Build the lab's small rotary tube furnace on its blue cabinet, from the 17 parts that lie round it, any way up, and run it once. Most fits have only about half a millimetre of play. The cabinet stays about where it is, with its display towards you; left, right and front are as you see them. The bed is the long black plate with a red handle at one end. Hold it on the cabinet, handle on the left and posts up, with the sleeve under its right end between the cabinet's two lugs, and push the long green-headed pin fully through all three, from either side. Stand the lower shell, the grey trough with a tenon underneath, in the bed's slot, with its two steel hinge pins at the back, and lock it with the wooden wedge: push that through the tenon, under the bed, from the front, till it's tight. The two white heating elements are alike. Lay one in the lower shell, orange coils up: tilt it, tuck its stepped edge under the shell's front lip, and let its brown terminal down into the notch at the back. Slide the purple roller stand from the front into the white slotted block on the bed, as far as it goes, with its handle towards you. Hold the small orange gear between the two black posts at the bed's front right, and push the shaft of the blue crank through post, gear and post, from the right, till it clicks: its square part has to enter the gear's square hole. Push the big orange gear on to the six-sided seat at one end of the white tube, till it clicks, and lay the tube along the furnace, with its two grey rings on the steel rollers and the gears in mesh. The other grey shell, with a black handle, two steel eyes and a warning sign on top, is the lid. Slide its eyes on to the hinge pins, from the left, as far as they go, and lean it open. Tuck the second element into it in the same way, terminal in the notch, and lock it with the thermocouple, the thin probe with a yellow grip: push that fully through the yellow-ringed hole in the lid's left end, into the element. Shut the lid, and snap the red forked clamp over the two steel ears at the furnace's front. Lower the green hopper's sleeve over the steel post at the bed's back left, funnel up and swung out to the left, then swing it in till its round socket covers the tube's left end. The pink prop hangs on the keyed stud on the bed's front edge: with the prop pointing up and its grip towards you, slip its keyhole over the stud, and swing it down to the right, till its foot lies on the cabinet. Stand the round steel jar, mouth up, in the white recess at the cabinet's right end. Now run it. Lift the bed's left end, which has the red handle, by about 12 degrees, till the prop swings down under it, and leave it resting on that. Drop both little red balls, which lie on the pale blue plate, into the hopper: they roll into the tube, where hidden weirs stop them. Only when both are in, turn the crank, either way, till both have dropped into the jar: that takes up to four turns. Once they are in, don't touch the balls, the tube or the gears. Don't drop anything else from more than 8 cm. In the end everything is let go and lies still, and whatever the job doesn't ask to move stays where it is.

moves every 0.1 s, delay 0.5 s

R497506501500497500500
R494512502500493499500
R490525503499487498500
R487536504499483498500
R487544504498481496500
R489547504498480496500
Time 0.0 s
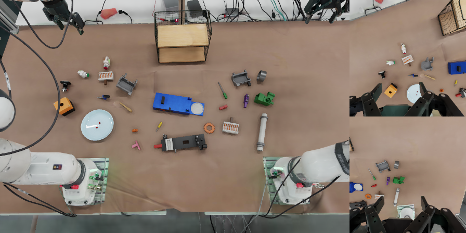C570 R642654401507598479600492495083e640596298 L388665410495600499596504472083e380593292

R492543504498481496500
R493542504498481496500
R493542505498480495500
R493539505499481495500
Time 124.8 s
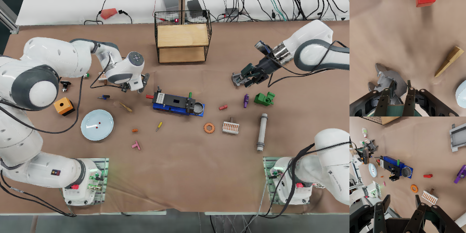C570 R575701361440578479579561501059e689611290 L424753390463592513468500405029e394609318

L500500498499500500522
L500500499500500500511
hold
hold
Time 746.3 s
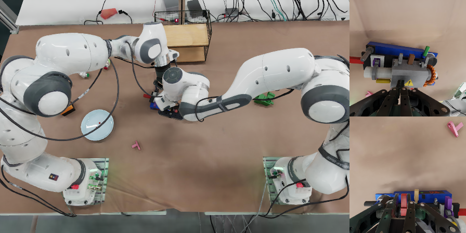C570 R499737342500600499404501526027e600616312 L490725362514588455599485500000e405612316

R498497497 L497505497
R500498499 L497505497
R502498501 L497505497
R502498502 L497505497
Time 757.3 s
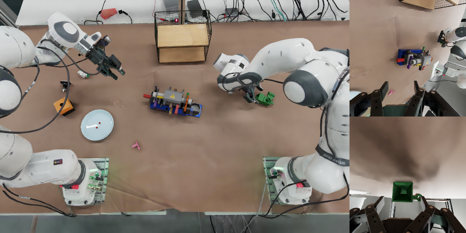C570 R622753367578552464541503591083e607627326 L431708380561569462575434501060e377598304

R500497498
R499496498
R498496499
R498497499
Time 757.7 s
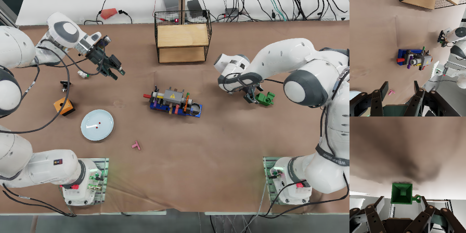C570 R623754368577553465540502591083e608627327 L430708380561569462575434501060e377598304

hold
hold
hold
R501502501
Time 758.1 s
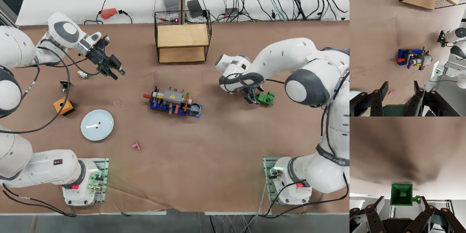C570 R623754367577553465541501591083e608626326 L430708380561569462575434501060e377598304

hold
hold
hold
hold
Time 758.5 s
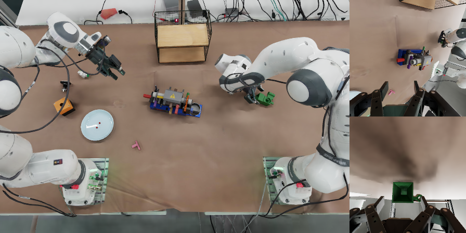C570 R623753367577554465541501591083e609625326 L430708380561569462575434501060e377598304

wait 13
R499500501500500499460
R499499500500500499460
R500499500500500499460
R500498499500500499460
R500498499500500499460
R500498499500500499460
R500498499500500499460
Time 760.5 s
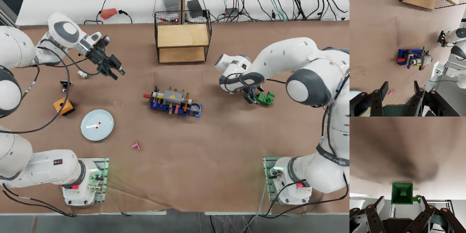C570 R623754367577554465541501591074e609626326 L430708380561569462575434501060e377598304

R500498499500500499460
R501498499
R501498499
hold
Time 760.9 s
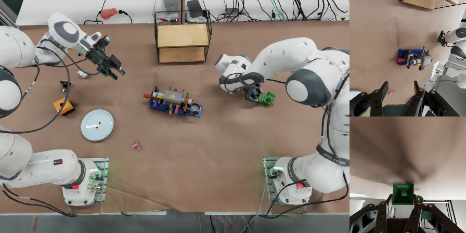C570 R623754367577554465541501591047e609626326 L430708380561569462575434501060e377598304

hold
hold
hold
hold
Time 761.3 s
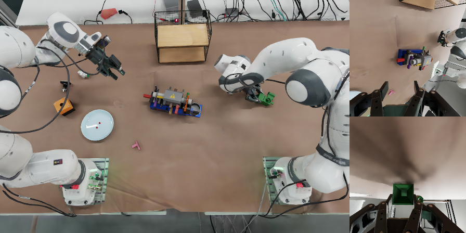C570 R623754367577553465541501591047e608626326 L430708380561569462575434501060e377598304

hold
R501489501
R500479501
R495463501502500503490
R489450500504500505490
R475439498506500509490
R462433494507500513490
R450435488507501516490
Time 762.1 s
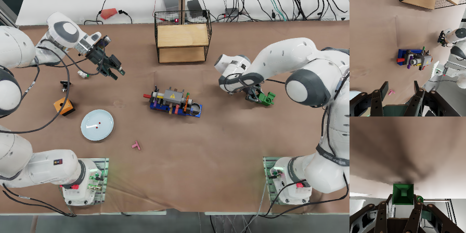C570 R623753367577553465541500591047e608625326 L430708380561569462575434501060e377598304

R443440485507502517490
R439447484507502517490
R437455485508502517490
R442465486507503516490
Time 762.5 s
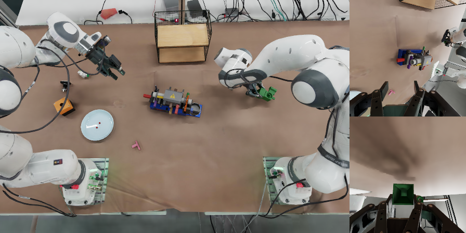C570 R619742371577556468541496591047e610620322 L430708380561569462575434501060e377598304

R446472489507503515490
R449478493506503515490
R462486495504503512490
R461487495504503512490
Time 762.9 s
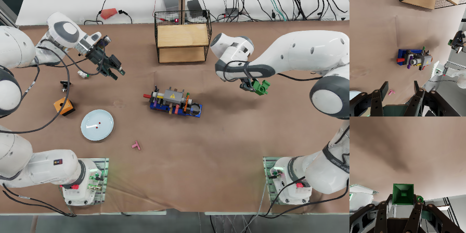C570 R602724371568568474541493591047e612609312 L430708380561569462575434501060e377598304

R458487495504503513490
R451484495505503515490
R460485494504503512490
R458484494505503513490
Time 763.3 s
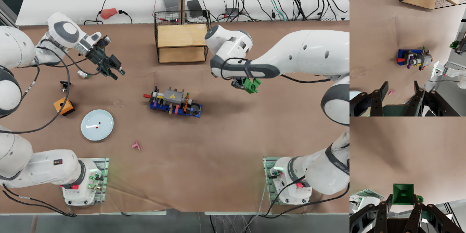C570 R588715370560577480542490590047e613605305 L430708380561569462575434501060e377598304

R455484494505503514490
R449484495506503515490
R459486495504503513490
R458486495504503513490
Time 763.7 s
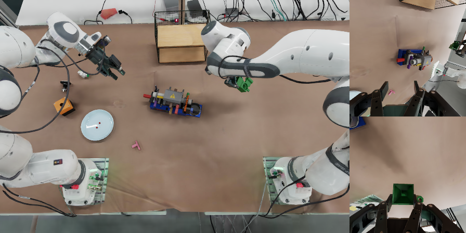C570 R577713370553583483544490589047e613604304 L430708380561569462575434501060e377598304

R455486495504503514490
R449486496505503515490
R459487495504503513490
R457487494504503513490
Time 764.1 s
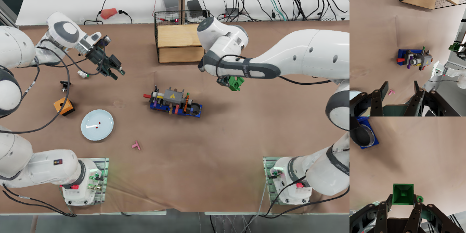C570 R566709370545588488546489588047e613603302 L430708380561569462575434501060e377598304

R454487495504503514490
R448486496505503515490
R458487495504503513490
R457488495503503513490
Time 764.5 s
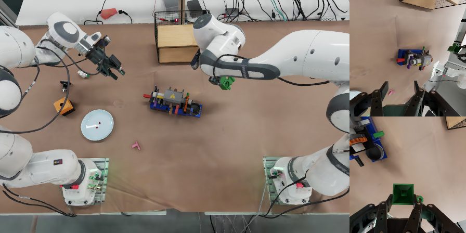C570 R554707371537593492548488587047e612603301 L430708380561569462575434501060e377598304

R454489496503503513490
R448488497504503515490
R456490497503502513490
R454492497503502513490
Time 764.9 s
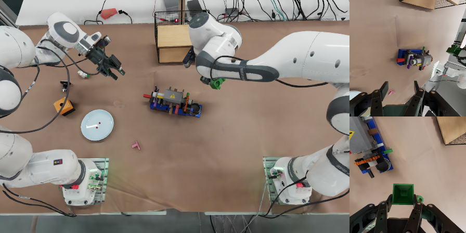C570 R543705371528596498550488586047e611603300 L430708380561569462575434501060e377598304

R451494498503503513490
R444494499503503514490
R453496498501503512490
R451497499501503512490
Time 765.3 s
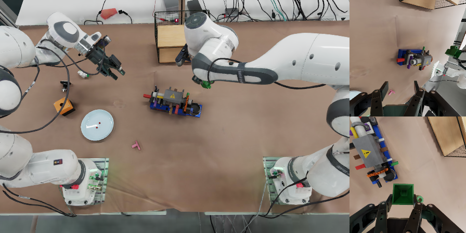C570 R532702371519598503552488585047e610603299 L430708380561569462575434501060e377598304

R448498501501503513490
R442497502502503515490
R452497501501502512490e486509503
R451498500501502512490e484510503
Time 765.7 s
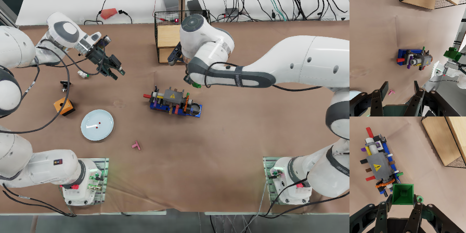C570 R520700370510599508554488583047e608603298 L430708380561569462575434501060e377598304

R448498501502502512490
R442497502503503514490
R453497502501503512490
R453499504501503511490
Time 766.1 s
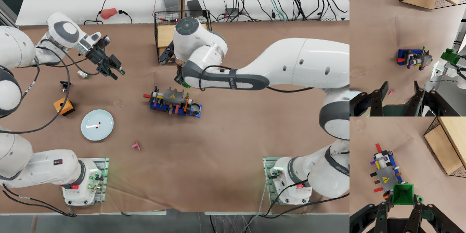C570 R509700371501599512556489582047e605605299 L430708380561569462575434501060e377598304

R451500506502503511490
R444501507503503513490
R454500506502502511490
R453504506502502510490
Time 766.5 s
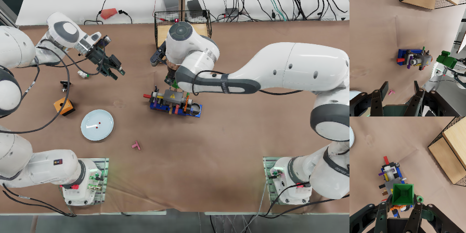C570 R496701370493599516557491582047e601608300 L430708380561569462575434501060e377598304

R453505508503503510490
R452505509504503511490
R457504509504503509490
R464507509504502508490
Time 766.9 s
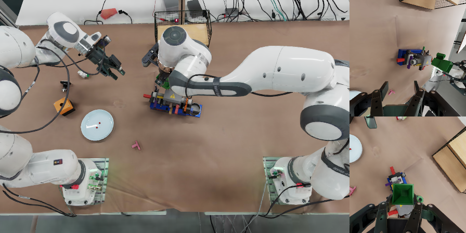C570 R484702370485597518559494581047e597611301 L430708380561569462575434501060e377598304

R470507510503502507490
R475506510503502507490
R478504510503502507490
R482501509503502506490
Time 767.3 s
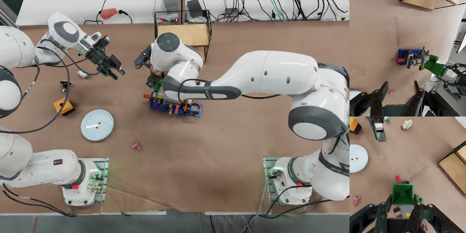C570 R473705369478596520560497580047e592616303 L430708380561569462575434501060e377598304

R485500508503502505490
R488500508502502505490
R489501508502501505490
R491502508502501504490
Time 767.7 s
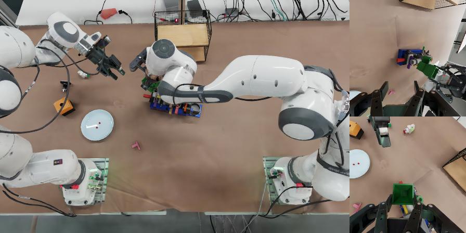C570 R467709370475594521561499579047e588621304 L430708380561569462575434501060e377598304

R492503508502501504490
R492500507502501504490
R492497507502501504490
R493495506502501504490
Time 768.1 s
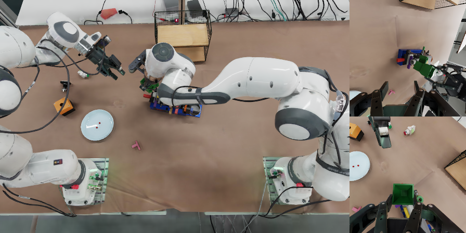C570 R465712370473594522562499579047e586622304 L430708380561569462575434501060e377598304

R493493506502501504490
R493493506502501503490
R494494506502501503490
R495495505502501503490
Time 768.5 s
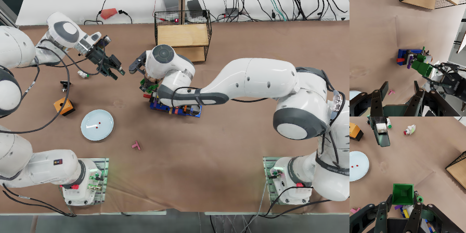C570 R464714370472594522562500579047e586623305 L430708380561569462575434501060e377598304

R496496504
R498498502
hold
hold
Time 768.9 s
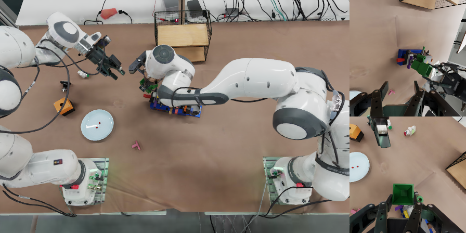C570 R464714371471593523562500579047e586624305 L430708380561569462575434501060e377598304

hold
R500503500500500498490
R500505500
R500507499500499496490
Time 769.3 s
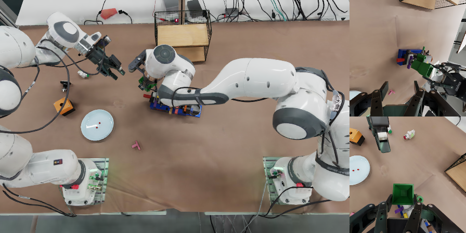C570 R462713372469592524562500578047e586624305 L430708380561569462575434501060e377598304

R500509499500499495490
R500507500500499496490
R499505501500500497490
R500503501
R500502501
R501502501
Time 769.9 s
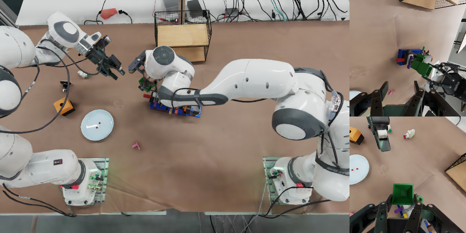C570 R463714371471592525562499579047e585624305 L430708380561569462575434501060e377598304

hold
R501502501
R501502501
R501502500
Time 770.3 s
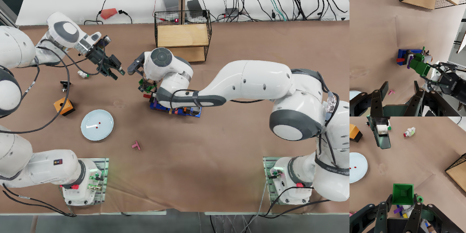C570 R462715371472593525561497579047e584625304 L430708380561569462575434501060e377598304

R501502500
R500502500
R500502501
R500502501
R500503501
R500503500
R500502500
R500503500
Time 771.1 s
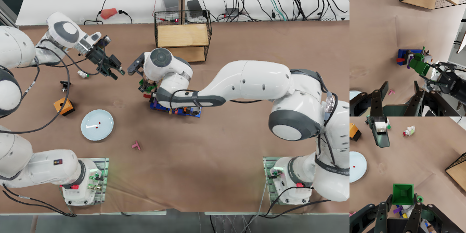C570 R462716371473593525562497579047e584626305 L430708380561569462575434501060e377598304

R500504500
R500503500
R500502500
hold
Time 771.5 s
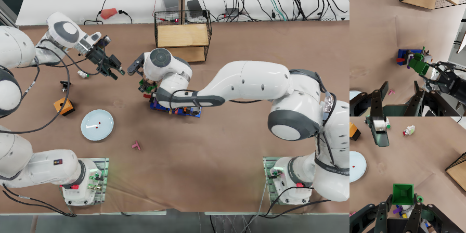C570 R462717371473593525562497579047e584626305 L430708380561569462575434501060e377598304

hold
hold
R500502501
R500503501
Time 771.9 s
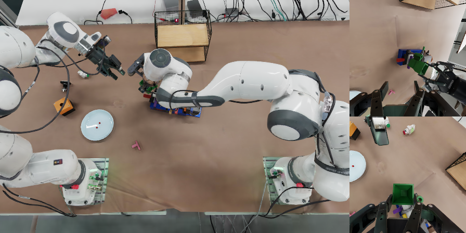C570 R462718371473593525562497579047e583627305 L430708380561569462575434501060e377598304

R500504501
R500505500
R500506500
R500507500
R500508501
R500509501
R500508501
R500508501
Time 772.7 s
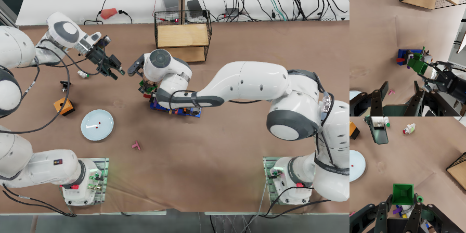C570 R462719371474593525562497579047e583627305 L430708380561569462575434501060e377598304

R500508500
R500507500
R500507500
R500507501
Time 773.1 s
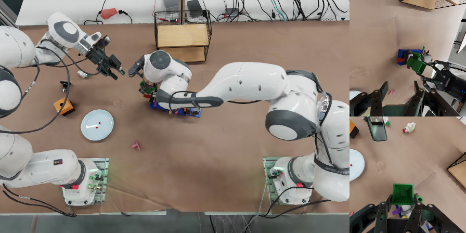C570 R462721371474593525562497579047e583628305 L430708380561569462575434501060e377598304

R500507501
R500507501
R500508500
R500508500
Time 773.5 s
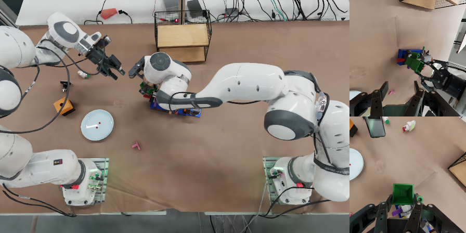C570 R462723371474593525562497579047e582629306 L430708380561569462575434501060e377598304

R500510500
R500511500
R500510500
R500509500
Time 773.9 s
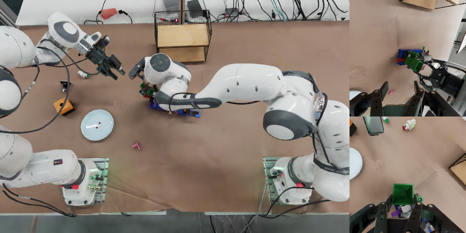C570 R462724371474593525562496579047e582630306 L430708380561569462575434501060e377598304

R501508500
R501508500
R501507500
R501506500
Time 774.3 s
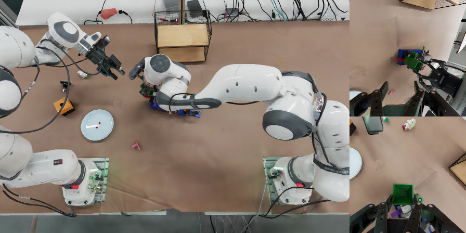C570 R462725371474593525562496579047e582630306 L430708380561569462575434501060e377598304

R501505500
R501503500
R501502500
hold
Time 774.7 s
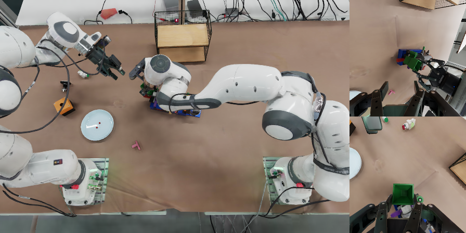C570 R462726371474593525562496578047e581630306 L430708380561569462575434501060e377598304

hold
hold
hold
R501501499500497500490
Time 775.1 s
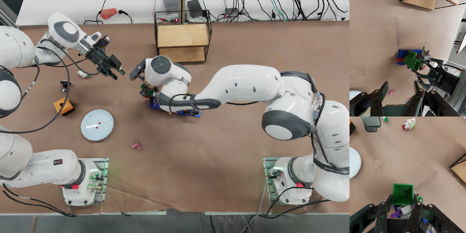C570 R462727371473593525562497578047e581630306 L430708380561569462575434501060e377598304

R502501499500495501490
R503501498500492501490
R504501497500488501490
R506500496500485500490
R508500496499483500490
R508500496499483500490
R509500496500482500490
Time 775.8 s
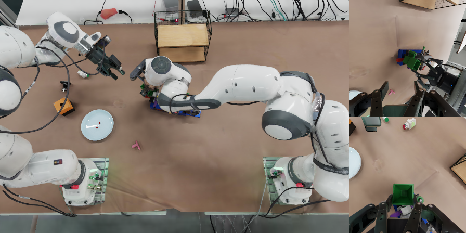C570 R462727371473593525561497579047e582630306 L430708380561569462575434501060e377598304

R509500496500482500490
R509500496500482500490
R509500497500482500490
R509500497499482500490
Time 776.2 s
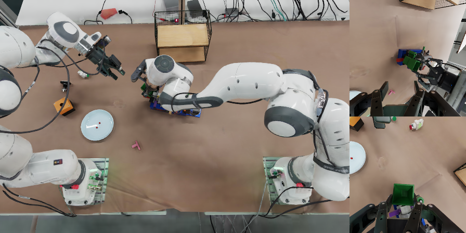C570 R463728371470593522552497585047e583630308 L430708380561569462575434501060e377598304

R509500497499482500490
R509500497499483500490
R509500498499485500490
R508500498499487500490
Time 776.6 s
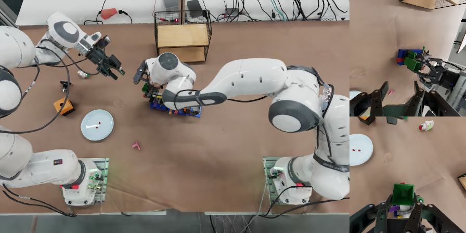C570 R464728369467593517539497592047e586629311 L430708380561569462575434501060e377598304

R507500499499490500490
R506500500499493500490
R505500500499495500490
R505500500499496500490
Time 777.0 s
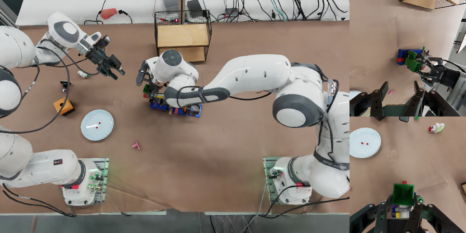C570 R465728369465593513525497597047e589628313 L430708380561569462575434501060e377598304

R504500500499496500490
R504500500499496500490
R504500500499496500490
R505500500499496500490
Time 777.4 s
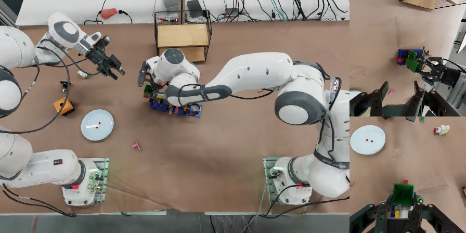C570 R466728368464593510519497598047e590628315 L430708380561569462575434501060e377598304

R504500500499496500490
R504500500499496500490
R505500500499496500490
R504500500499496500490
R504500500499496500490
R504500500499496500490
R504500500499496500490
R503499500500497500490
R501499501500499500490
R501499501500499500527
R501499501500499500527
R501499501500499500527
R501499500500499500522
R499496496499498500509
R498494494
R498493494
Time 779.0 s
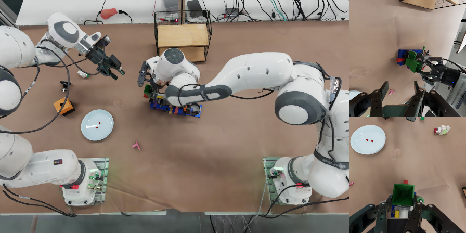C570 R466728368464593510519496598049e590628315 L430708380561569462575434501060e377598304

R499494496
R500494498
R501494499
R502496499
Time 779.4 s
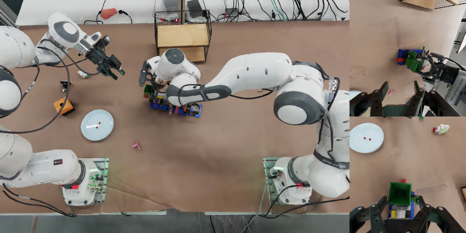C570 R467729370464593511518495598074e590628315 L430708380561569462575434501060e377598304

R503497499
R503499499
R502500499
hold
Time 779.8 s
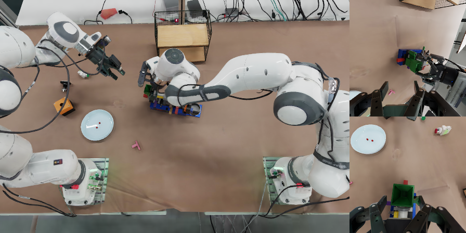C570 R466728369463592510518496598074e590628314 L430708380561569462575434501060e377598304

hold
hold
hold
R504493499
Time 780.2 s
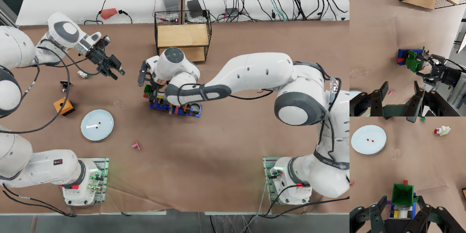C570 R466727369464593510518496598074e590628314 L430708380561569462575434501060e377598304

R507486498
R510479498
R513475497
R516473495500498499500
R517472494500496498500
R519473491498491496500
R520474490497486494500
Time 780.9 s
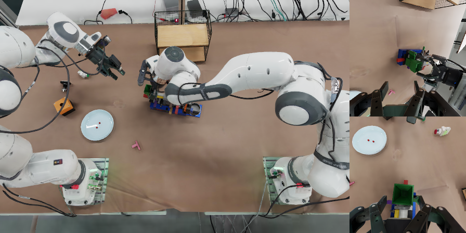C570 R466725369463593509518497598074e591627314 L430708380561569462575434501060e377598304

R523472486495480493500
R524469485493476493500
R524466483492473494500
R523465482491472494500
